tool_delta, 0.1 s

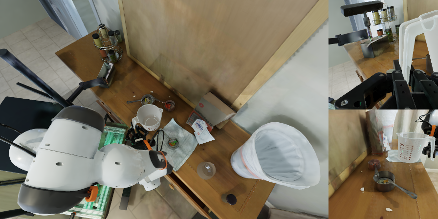R -169 799 316, -36 -1 93, 91 21 35, 12. Camera 909, 1 89 45, 100 -1 0

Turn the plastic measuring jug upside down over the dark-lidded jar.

R558508442490498471488
